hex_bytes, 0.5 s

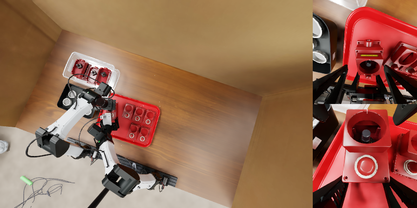R -312 921 -3, -1 79 62, 100 -1 2, 67. L -321 860 74, -2 99 -12, 100 2 1, 81. Camera 944, 0 99 11, 100 0 0

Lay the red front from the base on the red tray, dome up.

800800800800800800B988067F78988027FC8001E0
